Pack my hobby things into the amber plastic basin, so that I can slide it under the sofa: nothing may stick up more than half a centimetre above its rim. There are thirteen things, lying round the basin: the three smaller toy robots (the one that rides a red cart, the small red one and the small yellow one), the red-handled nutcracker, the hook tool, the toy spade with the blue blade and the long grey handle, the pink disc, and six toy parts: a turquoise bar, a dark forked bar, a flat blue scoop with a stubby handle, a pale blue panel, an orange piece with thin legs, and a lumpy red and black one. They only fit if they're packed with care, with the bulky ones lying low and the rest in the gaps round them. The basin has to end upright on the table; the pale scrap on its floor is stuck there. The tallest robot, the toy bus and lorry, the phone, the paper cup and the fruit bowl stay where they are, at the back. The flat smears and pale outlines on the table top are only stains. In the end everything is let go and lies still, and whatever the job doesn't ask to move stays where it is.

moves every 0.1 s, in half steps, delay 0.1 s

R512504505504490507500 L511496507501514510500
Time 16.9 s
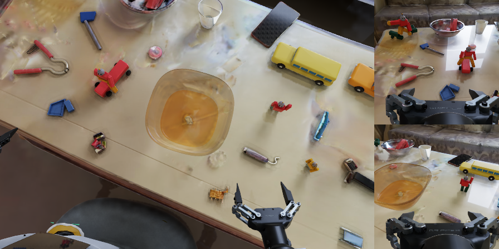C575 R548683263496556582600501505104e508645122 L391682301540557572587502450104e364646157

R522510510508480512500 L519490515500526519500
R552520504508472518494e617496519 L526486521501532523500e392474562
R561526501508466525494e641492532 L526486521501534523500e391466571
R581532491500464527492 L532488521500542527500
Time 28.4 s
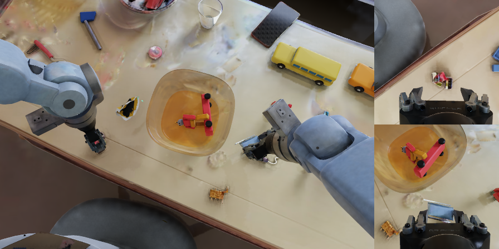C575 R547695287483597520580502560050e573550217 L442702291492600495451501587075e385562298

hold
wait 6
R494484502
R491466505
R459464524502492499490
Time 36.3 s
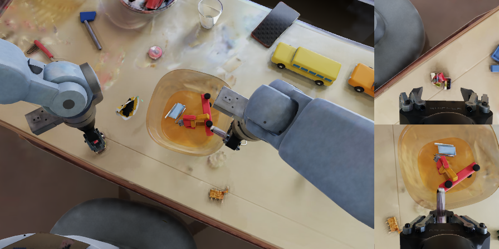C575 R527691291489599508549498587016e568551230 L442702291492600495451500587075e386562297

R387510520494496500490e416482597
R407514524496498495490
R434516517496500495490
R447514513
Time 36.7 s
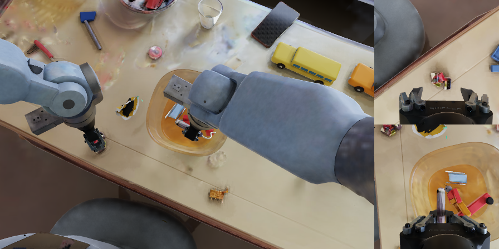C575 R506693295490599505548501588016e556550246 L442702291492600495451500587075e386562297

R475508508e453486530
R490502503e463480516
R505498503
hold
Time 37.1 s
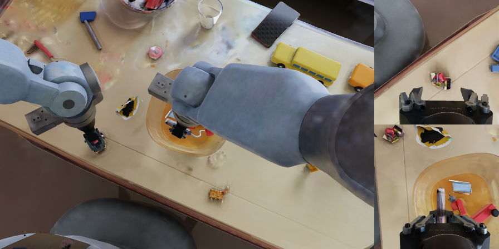C575 R501695296490599504548501588016e549549251 L442702291492600495451500587075e386562297

hold
hold
R500520500 L499520498
R502542499499498498490 L497538497
R502568493e470530543 L491556492e544514511
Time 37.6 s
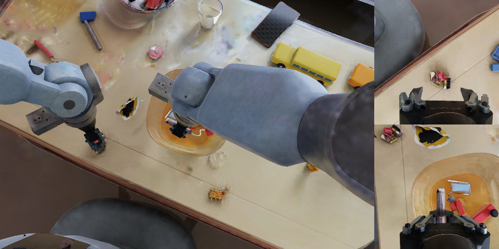C575 R501697297490599505548500588016e548550253 L442704292492600495451500587075e387563298

R501578496e471540547 L491560492e554514512
R504572494497498499490 L489552497
R505560496 L491542497
R502542499 L496534495
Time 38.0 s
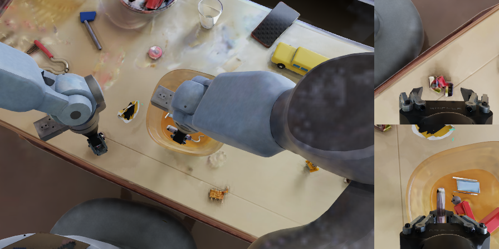C575 R501710296491600504547501588016e544558260 L441714291492600495451500587075e393566300

R502532499 L496532495e525516507
R500518500500500500514 L499522496501502502461e525506505
R500510500500500500509 L497510499501502502461
R500504500500498500507 L499504498500500500471
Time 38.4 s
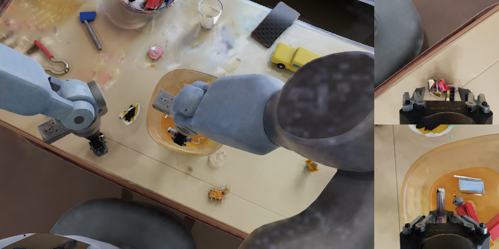C575 R501716296491600504547501588020e544562262 L440719290492600495452500587059e396569301

L502502499500500500486
R501482497 L502502499500500500486
R499462498 L501502497500500500486
R500430500 L504484499
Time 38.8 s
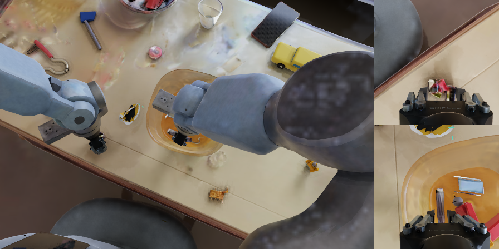C575 R502714296491600503546501589024e544560261 L440719291491600495452500587051e396569301

R497410499 L506464498
R506400498 L515446501500486500490
R513400496 L524440503502472499490
R556436486501502502500e514442439 L529448505502452499490e499460484
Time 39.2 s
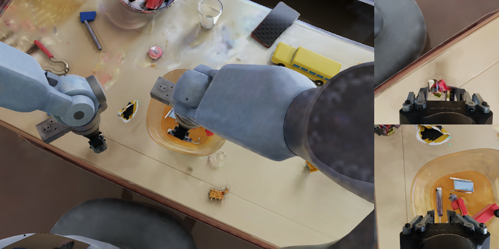C575 R502697296491600503546501589024e546548253 L441712290491599494445500583051e396564300

R596472478e531462440 L530456503502436499490
R627502463501504502500 L532462507502430499490
R627508465501504504500 L532462509502430499490
R633512461501506504507 L532462507502430499490e469498495
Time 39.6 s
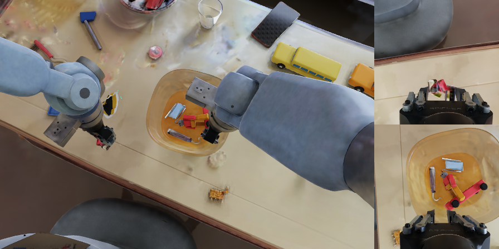C575 R521691291489599505546501589024e553542240 L447704289495599491413500549051e395558297

R634510467503506503507 L532462507502430499490e461504498
R634510467501506504507e567524426 L532468500501436497490
R635510469501506504500e565530427 L525472500501444497490
R636510473503506503500 L518476498500460500490
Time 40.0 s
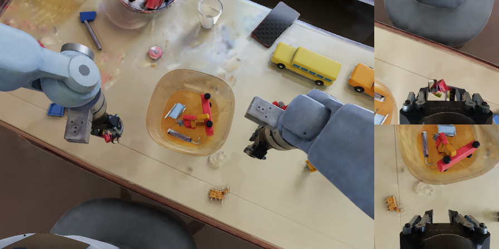C575 R548694284486599506548502588032e565545227 L453697291500600491400500502051e390558296

R638510472503506503500 L515482500500472500490
R638510472503506503505 L508490499500486500490e490504501
R642510471503506501505e545542444 L503494501e490504501
R642510471503504501506e544550446
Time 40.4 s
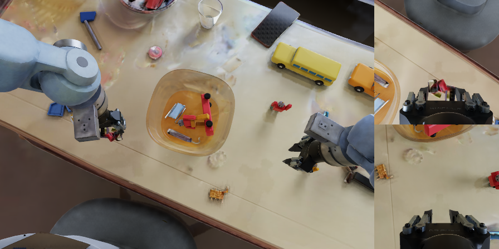C575 R574696278483598507550502586035e574551217 L455695291501600491401500485051e388558296

R641510474505506503500
R642512471503506503505
R645514466503506501500
R643512469503506501505
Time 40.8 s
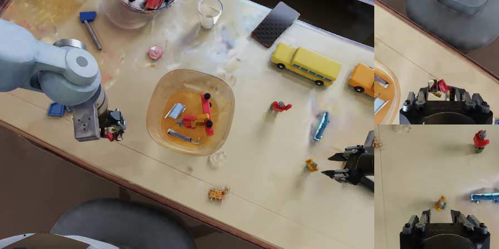C575 R600698272480597510552502585041e581561209 L455695291501600490401500485051e388558296

R639510470e527572491
R622510475502504499500e523568499
R603508480
R585506483502504499500
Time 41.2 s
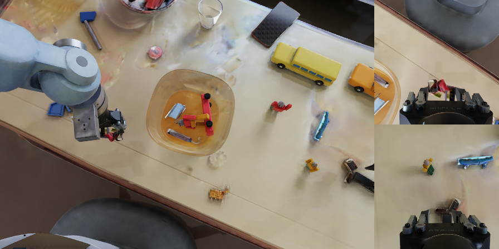C575 R624700266478597512554502584044e585573209 L455695291501600490401500485051e388558296

R576506482
R548506485
R521502493
hold
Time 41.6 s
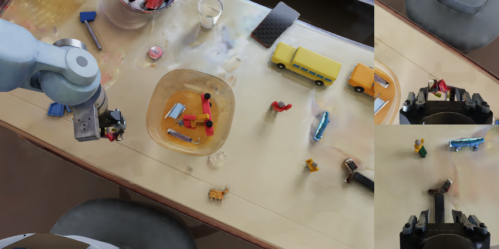C575 R635701264479597513555501583045e586581212 L455695291501600490401500485051e388558296

hold
hold
R494518502 L521500500503504501490
R490536503 L540498502504506501490
R485554505 L574498501507508502490
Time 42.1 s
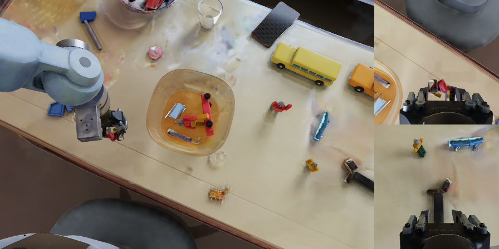C575 R635703264479597513555501583045e586582213 L458694291501600492401500486051e391558296

R485560507501500502500 L592498504509508503490
R487552504 L614496503508508499490e580542519
R494540500 L621496505504504499490e569558520
R495530504 L629498503499496496490
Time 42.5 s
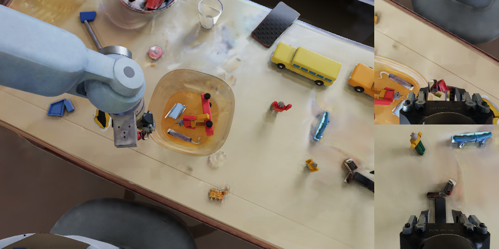C575 R632713265478597513555501583045e586588217 L476694292499600497400498491051e405562299

R493528504e502524499 L632496504496492495490
R497518503500500500465e503518495 L611510506494490496490e561574512
R499510503500502500465 L597524507493490498490e550590513
R503504497500502500474 L556556499493494498490
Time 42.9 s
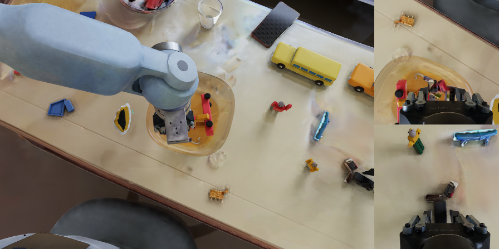C575 R631718266478597513555501583030e586591218 L499694293501600494401500487051e419574301

R501502497500500500487 L528574497
R501502497500500500487 L501574497e503576510
R501502497498500501487 L499564496e496578508
R501482497 L502546493
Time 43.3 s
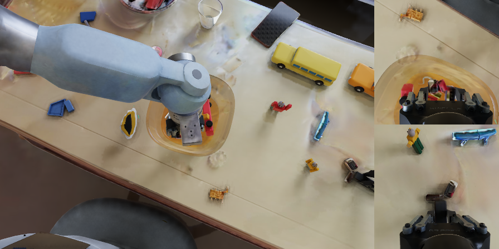C575 R631718266478597514555501583024e586591217 L504707293501600494401501486051e423588302

R501462496e507472470 L503534495
R493428504e509450449 L502518499500498500514
R485408513 L499510498500500500509e488538502
R449414531504516501490 L500504500500500500506e484540503
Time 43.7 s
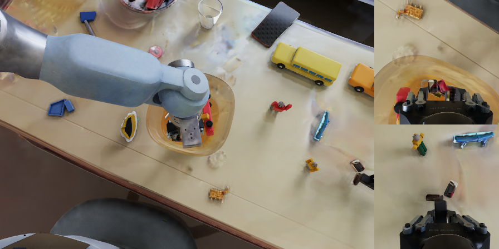C575 R631709265478597512555502583024e587585211 L504713293502600493401500485056e422595303

R419432537503530501490 L504504492
R378452546504540505490 L505482496
R368458553503546503490 L502464499
R355466551504548505490 L500434500e480484504
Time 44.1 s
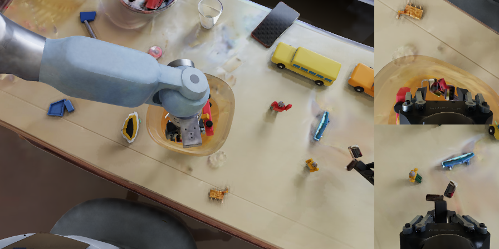C575 R618696272484597517575501566024e587575195 L504711293502600492401500485059e420598303

R353470554504548505490e500514435 L500416500e477476505
R360478549501546504490 L485414505
R366482547501544504490 L465420507500498500500
R377486544503540501490 L421458517501484504500
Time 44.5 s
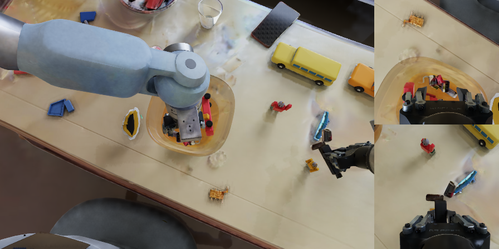C575 R593692282491597524595501533024e587575186 L501696293501600492401500484059e414592304

R394494530497538499490e481426565 L397490520501474508500
R396504523496534501490e485456564 L375514522499466509500
R400506528498534501490 L373516522497460505500
R395506532500538500490 L371516523496456501500e374488486
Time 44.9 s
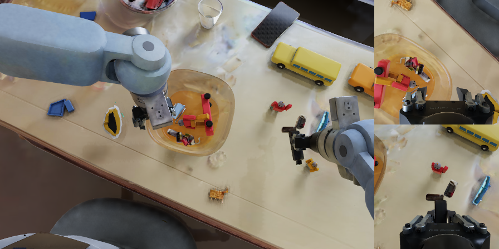C575 R573690290498597526600501503024e584564197 L481694298499600492407496464059e396588305

R391508533500540500490e465456608 L372514520496454499500e372488476
R395512532498536501490e459460614 L369514523497450497500
R407514530497532499490 L371516523496446493500
R421514523498528501490 L374516520494444489505
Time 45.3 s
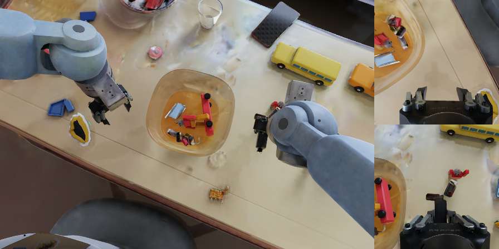C575 R554692298506597525596501473024e578558216 L456697304504599490425497434059e369587298

R433512520501522502490 L373518518496442487505
R464506512501512502490e505528522 L371518518495440485500
R484502503e518534496 L373518516494438483500e371514380
R496502501 L376518519496438480500e387512372
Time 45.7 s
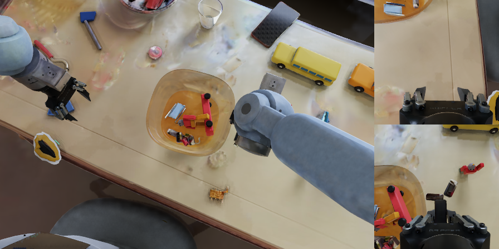C575 R544693301509597524592501461024e575560226 L431699310519598492459501409063e340592280

R497500503 L376516521498438480500
L393514520498446482500
Re517526488 L409514512497454484500
Re520532485 L428510513498464488500
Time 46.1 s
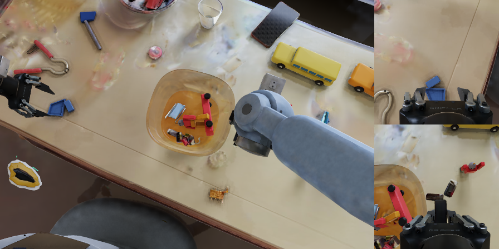C575 R543693301509597524592501461024e577562225 L409702314535594502499502400064e322594257

L437510512497470490500
L464506505498484494500
L481506500
L497502497
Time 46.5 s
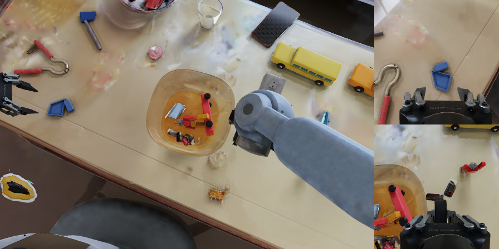C575 R543694301509597524592502461024e579565224 L400703317540591507516501401064e318595247

L497502497
L497502497
L497502497
hold
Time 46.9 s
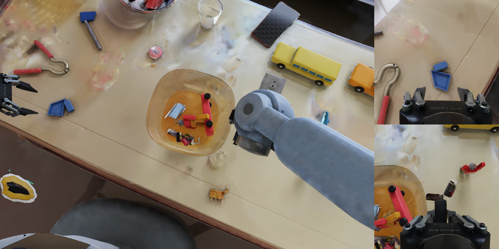C575 R543693301509597524592502460024e579566224 L400703316540591507516500401064e318595247

hold
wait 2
R482500508501498496490
R461498515502496493490
R426498526501494491490
